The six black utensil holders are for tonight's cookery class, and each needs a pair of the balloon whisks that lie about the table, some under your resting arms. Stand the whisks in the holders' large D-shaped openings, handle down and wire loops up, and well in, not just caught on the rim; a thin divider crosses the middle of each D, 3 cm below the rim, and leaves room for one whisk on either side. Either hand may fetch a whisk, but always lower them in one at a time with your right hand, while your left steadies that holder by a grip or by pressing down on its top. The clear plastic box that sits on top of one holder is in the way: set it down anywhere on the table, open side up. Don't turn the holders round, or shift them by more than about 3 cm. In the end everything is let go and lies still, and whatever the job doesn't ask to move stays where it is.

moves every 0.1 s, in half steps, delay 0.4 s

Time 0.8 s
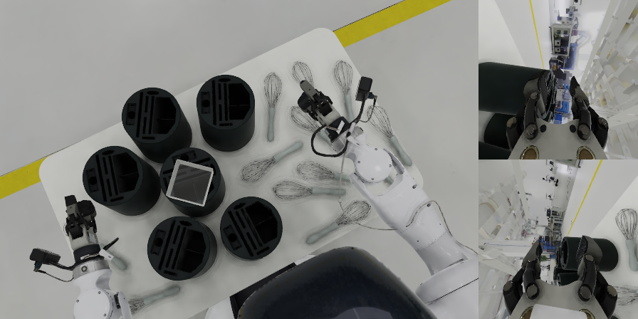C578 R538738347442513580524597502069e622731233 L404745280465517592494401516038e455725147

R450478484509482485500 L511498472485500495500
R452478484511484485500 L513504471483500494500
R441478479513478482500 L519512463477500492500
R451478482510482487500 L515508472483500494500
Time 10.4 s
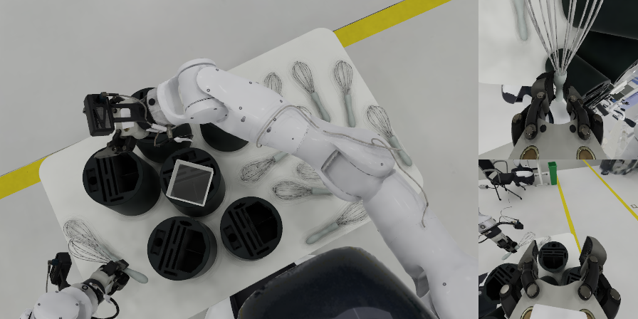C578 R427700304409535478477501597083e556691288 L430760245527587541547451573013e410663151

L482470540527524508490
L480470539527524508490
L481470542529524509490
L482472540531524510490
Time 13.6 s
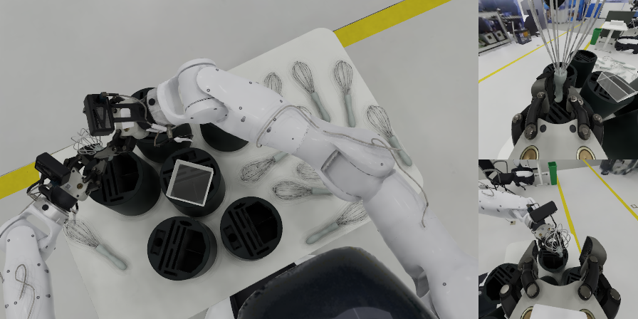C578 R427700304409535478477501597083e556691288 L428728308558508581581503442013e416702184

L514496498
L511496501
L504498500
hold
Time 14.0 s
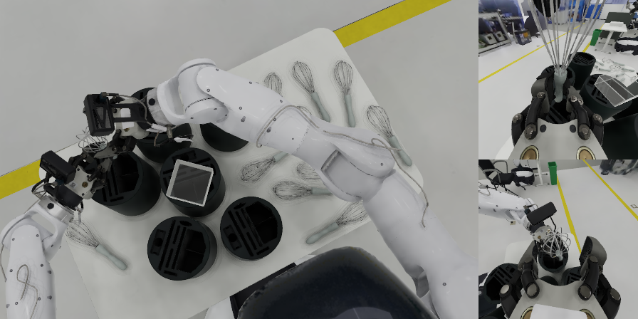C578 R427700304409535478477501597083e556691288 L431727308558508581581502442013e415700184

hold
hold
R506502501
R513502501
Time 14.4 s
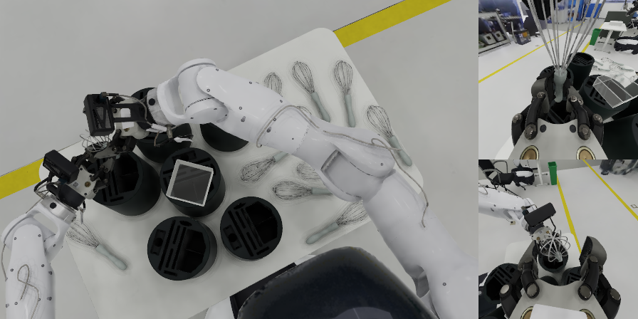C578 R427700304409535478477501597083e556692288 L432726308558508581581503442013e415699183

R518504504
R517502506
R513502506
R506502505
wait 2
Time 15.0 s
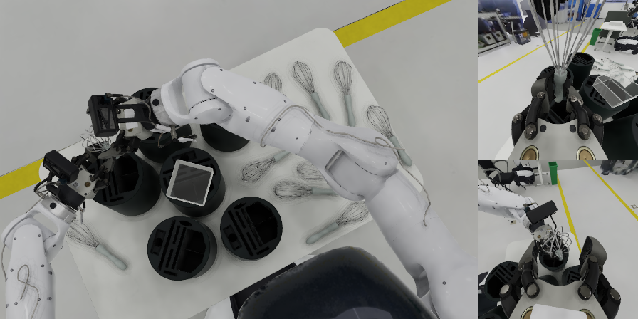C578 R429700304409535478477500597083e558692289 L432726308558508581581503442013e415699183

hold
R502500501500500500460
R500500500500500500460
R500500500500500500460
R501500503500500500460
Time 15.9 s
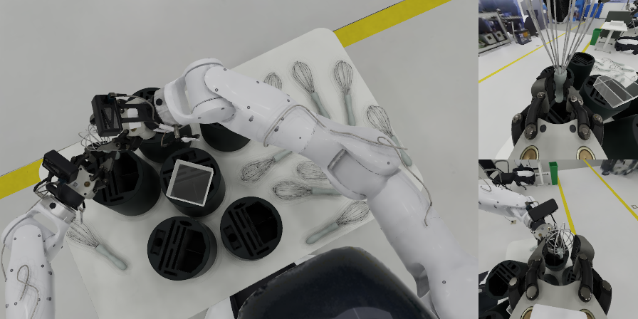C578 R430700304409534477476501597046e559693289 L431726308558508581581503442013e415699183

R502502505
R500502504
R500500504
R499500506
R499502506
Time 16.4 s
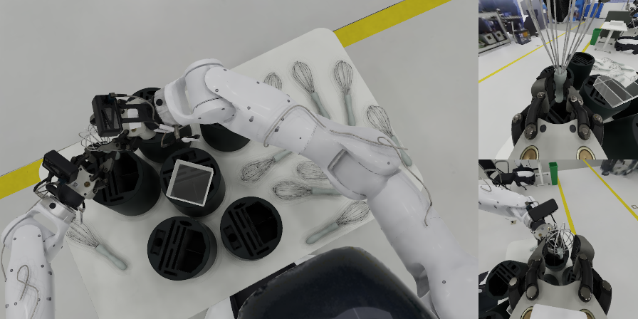C578 R430700304409534478476501597046e559693289 L432726308558508581581503442013e415699183

R500502504
R502500505
R502500505 L503500499498500499514
R499502506 L502500501498500499510
R500502504 L500500500500500500506
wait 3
L490500489
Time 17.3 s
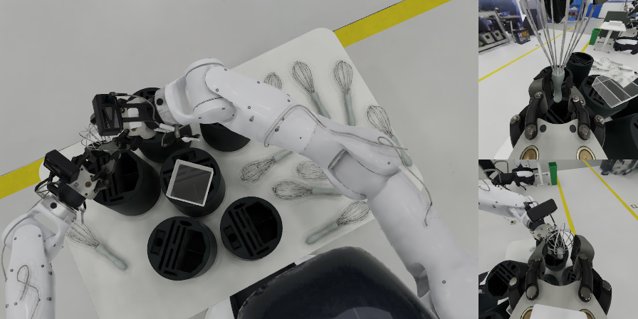C578 R430700304409534478477501597046e559693289 L432726308558508581581502441022e415699183

L482498476
L464498459496498500500
L453500450491496500500
L461500466495496502500
L466510487484492501500
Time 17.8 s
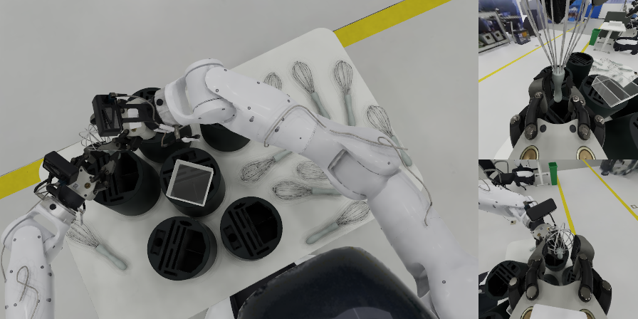C578 R430700304409534478477501597046e559693289 L431726306558508581581502442022e414698181

L461520498470486499500e484464492
L458524509467482500500e484464501
L468526521466482502500
R495500502497502497490 L480530524469484501500
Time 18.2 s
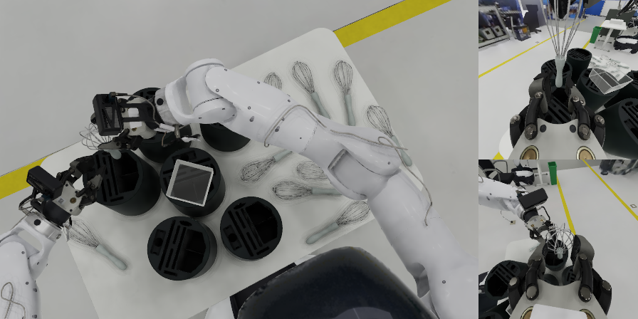C578 R430701305409534478477501597046e559693289 L424727299556514582583497444022e412694176

R492502503494504493490 L484528526474486499500
R488502501493506490490 L488536525478486499500
R487502500493506490490 L487538523482488501500
R490498498495504496490 L494524513491494500500
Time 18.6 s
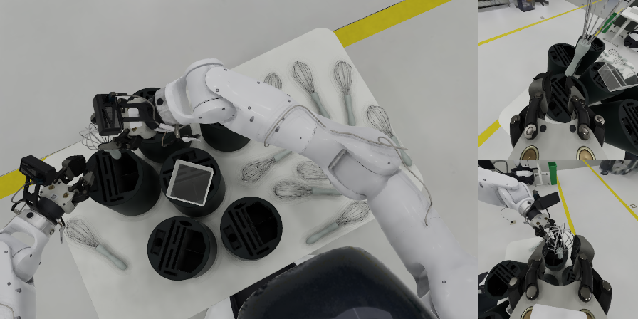C578 R430701305409535479478502598046e558693289 L417734302545535582589485457022e410690177

R492498498497504497490 L494520508496496500500
R494502499497504497490 L493524506496496500500
R493500497497502497490 L494526504496496500500
R495500497 L494522504
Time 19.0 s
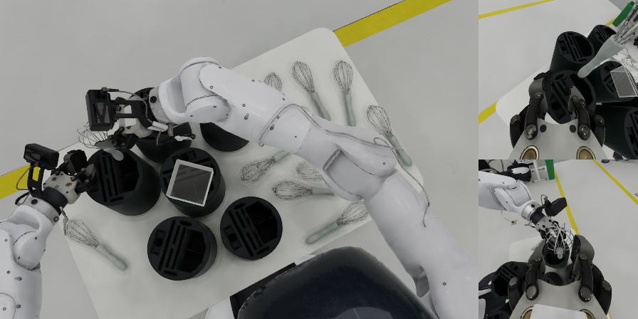C578 R428702306410540481482507598046e556691288 L416741306540545580592479466022e410691182

R494498499497502497490 L496520500
R496500500 L498518499
R495498497498502499490 L498516499
R495500497497504497490 L498516499
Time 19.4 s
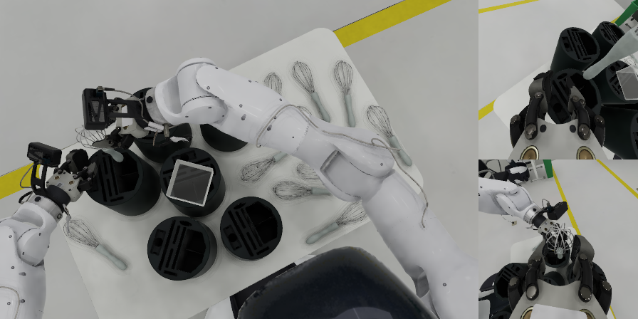C578 R427702306411542482485509598046e555691288 L415745307538546580592479468022e411692183

R495500497 L499516497
R495498496 L497516497
L498516495
L498516495
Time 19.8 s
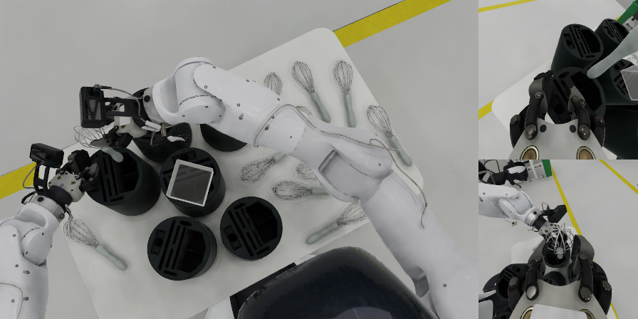C578 R426703307412544484488511599046e554690288 L415747308538546580592479468022e412693184

L499516493
L499516493
L499516493
L499516493
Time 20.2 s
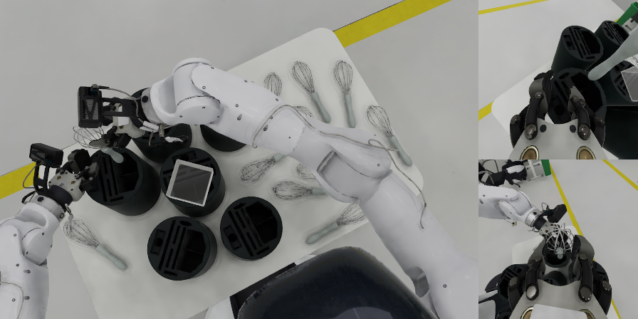C578 R426702306412544484488512599046e554690287 L415747308538545581592479468021e412693184

L499516493
R503506499502498505490 L499516493
R503512499504498511490 L499516493
R506538501502500505490 L499516493
R505558498 L499516493
R505572494 L499516493
R505578494 L499516493
R506570496 L499516493
R506568496 L499516493
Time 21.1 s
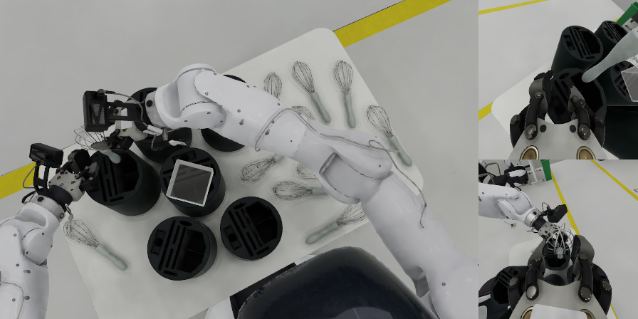C578 R426707306410539484486509599046e555694287 L415747308538545581592479468021e412693184

R505572494 L499516493
R505568494 L499516493
R504564491 L499516493
R502556492 L499516493
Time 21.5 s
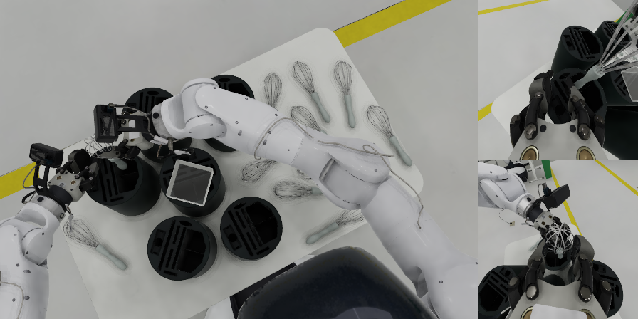C578 R426720305410539484486509599046e556699285 L415747308538545581592479468021e412693184

R502548492 L499516493
R503538495 L499516493
R503534495 L499516493
R503532495 L499516493
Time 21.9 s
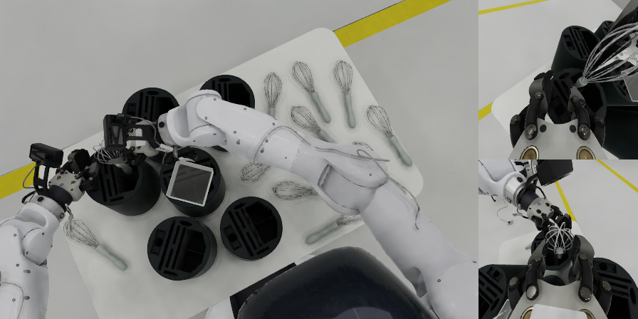C578 R427733303410540484486509599046e556703283 L415747308538545581592479468021e412693184

R503526495 L499516493
R502520496 L499516493
R502520496 L499516493
R502518496 L499516493
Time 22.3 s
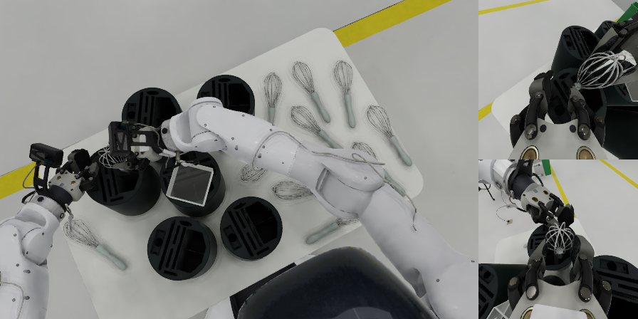C578 R427739303410540484487509599046e555704281 L415747308538545581592479468021e412693184

R502520496 L499516493
R502518496 L499516493
R502514496 L499516493
R502512496 L499516493
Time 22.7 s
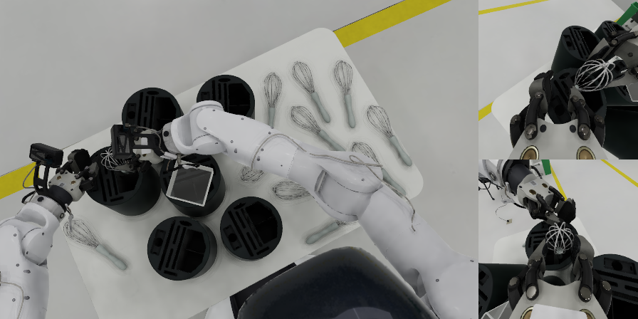C578 R427742302410540484487509599046e555705280 L415747308538545581592479468021e412693184

R502512496 L499516493
R502512496 L499516493
R502512496 L499516493
R502512496 L499516493
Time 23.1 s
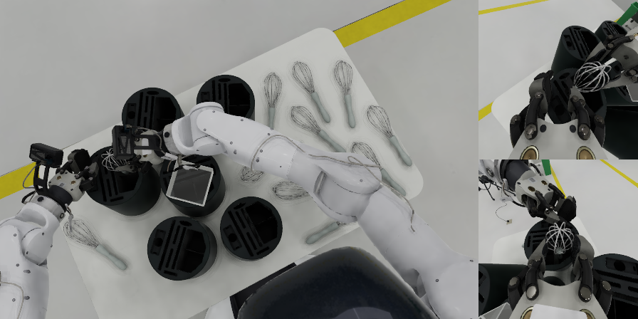C578 R427743302409539484487510599046e555705280 L415747308538545581592479468021e412693184

R502512496 L499516493
R503512497 L499516493
R503512497501498498523 L499516493
R503512497501498498523 L499516493
R502510496501500498520 L499516493
R501504498501500498506 L499516493
L499516493
L499516493
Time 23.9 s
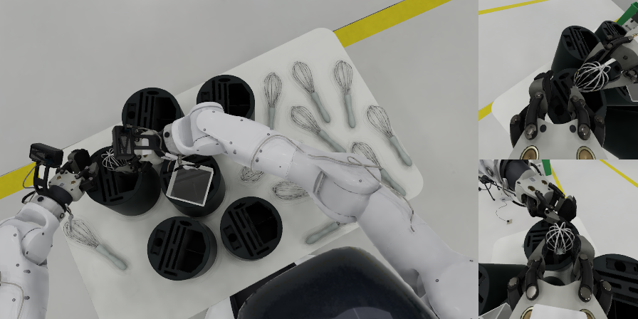C578 R428744302410539483486509599062e554705280 L415747308538545581592479468021e412693184

L499516493
R512492503 L499516493
R521480503 L499516493
R541466512 L496496489
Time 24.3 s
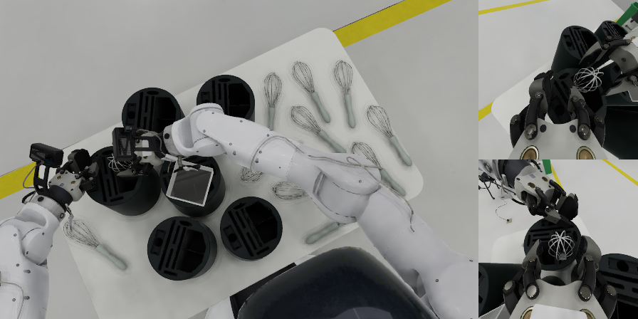C578 R427744301410540483486509599067e556706280 L415747308538545581592479468021e412693184

R558458518 L493478486
R568466529501504503500 L497462483497498503500
R568476534 L504452486497498505500
R571484533500504500500 L512450484497500505500
R549486523 L505466489
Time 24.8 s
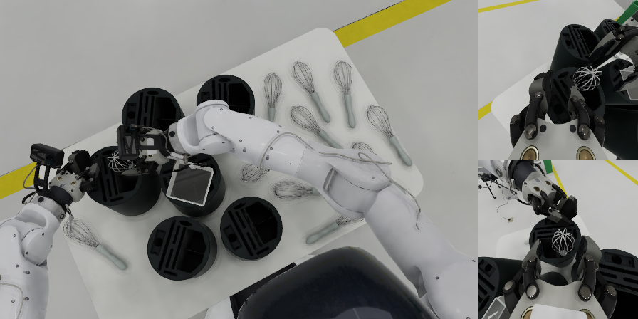C578 R434738302410540483485509598067e563707283 L415746306539547579592478468021e411692183

R549490523501504498500 L516470485496498505500
R558492527501506498500 L529466476490498507500
R569490536502506501500 L541456473491500509500
R550496525 L524468482495500506500
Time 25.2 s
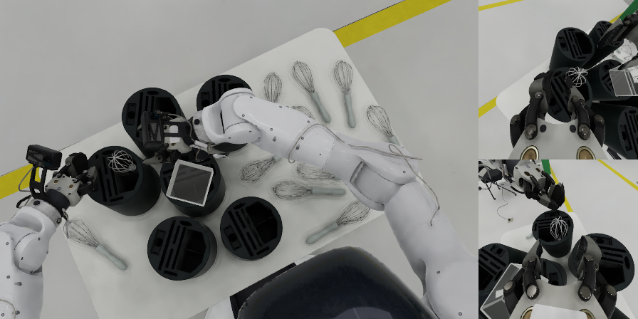C578 R446733308409539485487509599067e576709286 L417738303537549579593480469021e409687177

R551498524502504501500 L533474482495500506500
R560496523502506501500 L540476476490498508500
R571496533500508500500 L556470473490500508500
R551498524 L534476483494500508500
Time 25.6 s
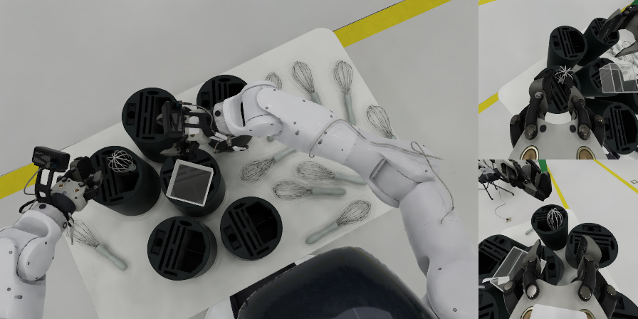C578 R457731313409540488490508599067e586709287 L424732299534555576594483470021e408682173

R551498524503504499500 L539482483494502508500
R560496523503504499500 L546482477491498509500
R571496533502506501500 L558478474490500508500
R551500524 L539484483492500507500
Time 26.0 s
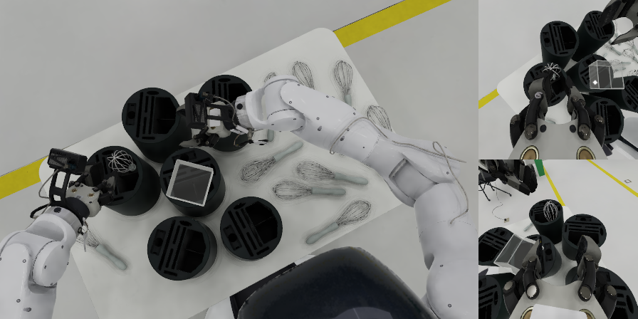C578 R468730318408539492494508600067e596709286 L433728294531562572595486472021e407679170

R551500524503506499500 L540486485494500508500
R559496525502506501500 L552486482491500509500
R571496533502506501500 L567484480490502508500
R551500524 L543488487493502506500
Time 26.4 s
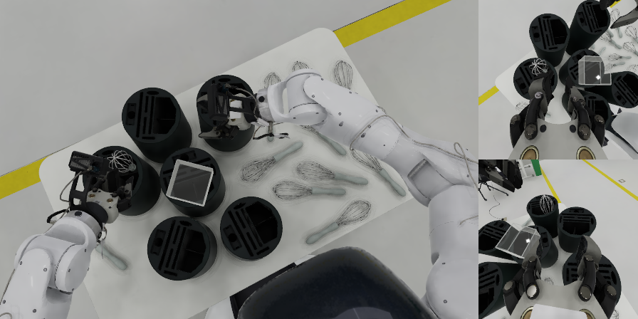C578 R479730323408539495497506600067e605707285 L442726290526569568596490474021e407678170

R550500521503506499500 L543490489495502506500
R560498523502506501500 L546494486491498509500
R573498532503506499500 L562492485490502508500e504524544
R551500524 L541494493494502504500e505518531
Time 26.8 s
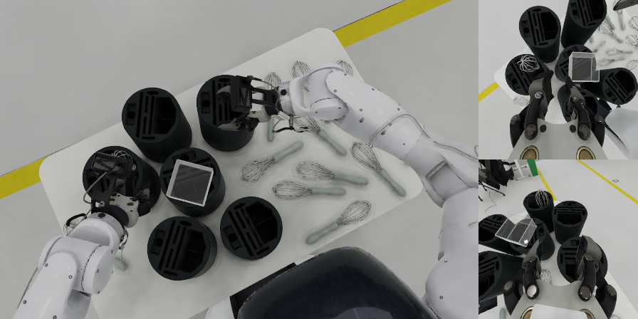C578 R490729327408539498500505600067e613705284 L452723286522574563596493474021e407679174

R549498523500506500500 L537496497497500503500
R559498525502506501500 L534502494493498506500
R573500532503508499500 L547502493493502506500
R550500521 L530500496
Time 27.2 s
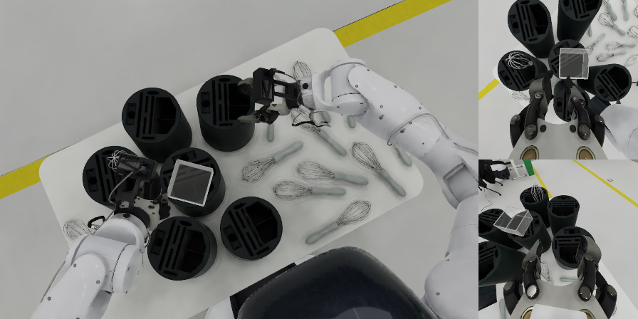C578 R501728332408539502503503600067e620703281 L461723284518579558596497474021e408681180

R546500519502504501500 L525508498497502503500
R546498519 L520514500
R551502524501506498500 L522516501497500503500
R538500518 L514512502
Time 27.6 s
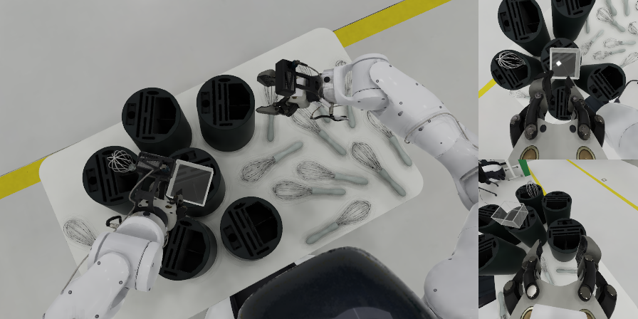C578 R512728337408539506507502600067e626700279 L468724283515582555597499474021e409684187

R531500514 L506512505
R525500512500502500500 L497512505
R522500510e514482498 L497512503e498492504
R519500507502502501500e513482500 L498512504e498490504
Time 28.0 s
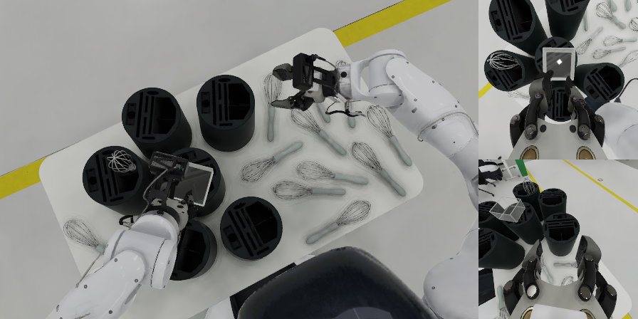C578 R520727340408538508509501600067e630698277 L472726283514583553597501474021e410685191

R518500508 L494510504
R516500508 L494508504
R516500508501502498500 L497508503
R515500507 L498508504
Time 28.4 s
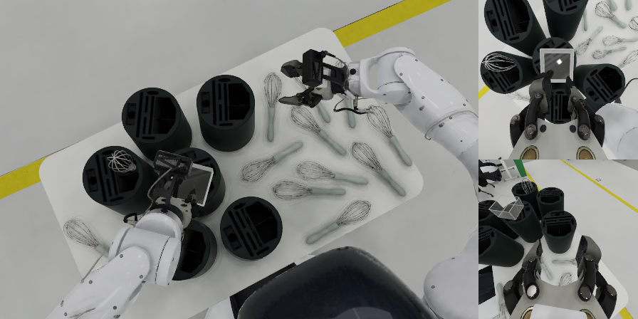C578 R524727342408537509510501599067e632696277 L472729284514583553596501474021e410685192

R507500503 L499506502
hold
hold
hold
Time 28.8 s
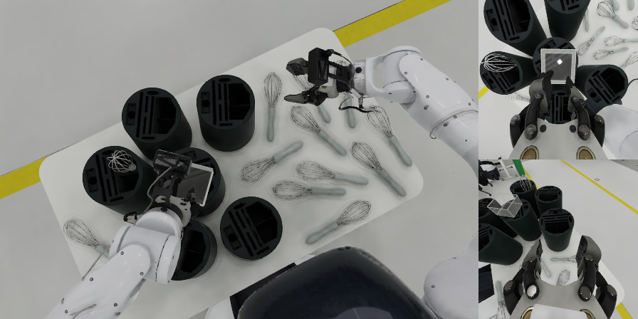C578 R527727343408538510511500599067e633695276 L472730285514583553597501474021e410685192

L498500499500500500540
L498500499500500500540
L498500499500500500540
L498500499500498500540
L498500499500498500540
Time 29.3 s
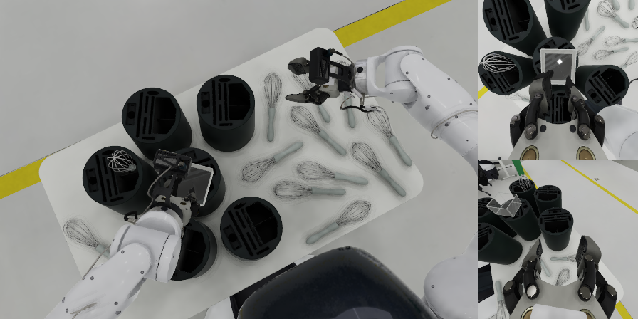C578 R527727343408538510511500599067e633695276 L472730285514583553597501474033e410685192

L498500499500500500540
L500500500500500500527
L498500499500500500514
hold
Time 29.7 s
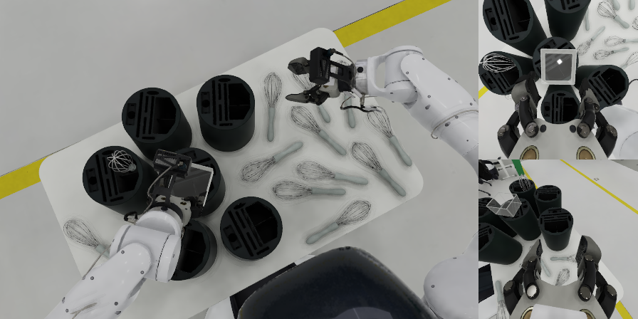C578 R527727343408538510511500599068e634695276 L472730285513583554597501475093e410685192

hold
hold
hold
L502520510
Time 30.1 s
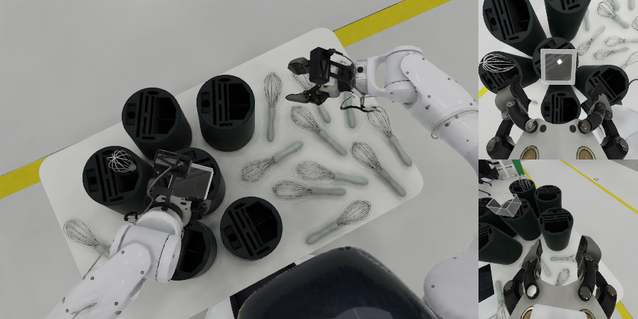C578 R527727343408538510511500599068e634695276 L472730285513583554597501474120e410685192

L504542520500504500500
L507552519
L504546515
L505538513
L504530511
L505524509
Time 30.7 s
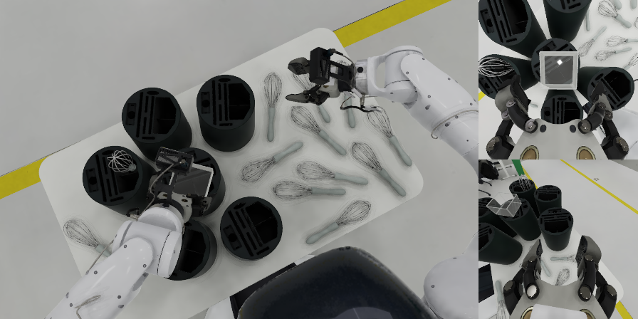C578 R527727343408538510511500599068e634695276 L472736288514583554596501473120e411687193

L503520508
L504518506
L502516505
L502514505
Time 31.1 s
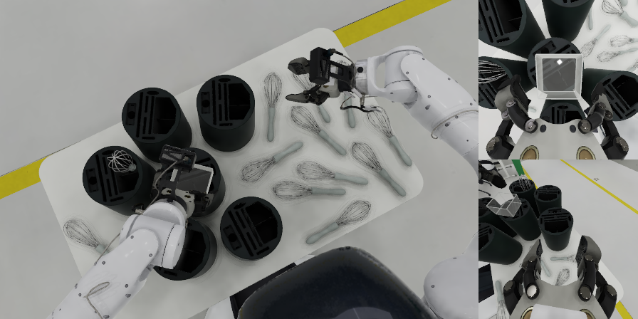C578 R527727343408538510511500599068e634695276 L473743290514583553596501473120e412690195

L502514505
L503512503
L504508502
hold
